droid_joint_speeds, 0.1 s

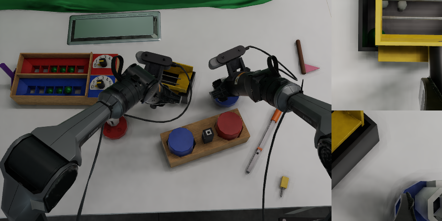R joints 17 106 -61 3 18 -4, 403 -140 53, 46 19 -87, 39 -92 1, 56. L joints -34 110 -78 8 43 -22, 366 51 77, 32 -12 -94, -34 -94 1, 17. Camera -13 15 858, 39 2 -92, -4 -100 -4

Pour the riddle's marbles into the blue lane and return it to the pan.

[0.00, 0.00, 0.00, 0.00, 0.00, 0.00, 0.44, 0.00, 0.00, 0.01, 0.00, 0.00, 0.01, 0.98]
